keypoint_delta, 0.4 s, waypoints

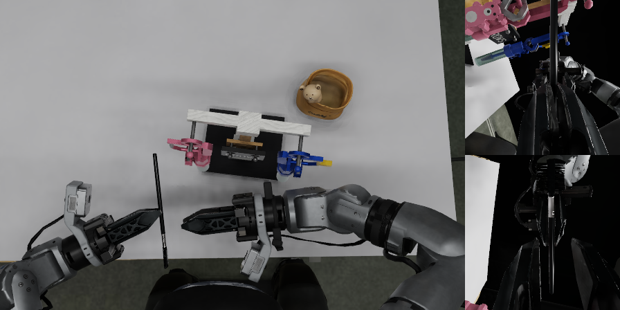R -59 857 62, -99 5 -11, -2 -96 -26, 25. L -109 855 75, 90 -8 43, 5 -96 -28, 5. Camera 1028, 0 98 18, 100 0 0

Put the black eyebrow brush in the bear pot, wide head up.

R480502499501505500500496498 L500500500500505501500496499
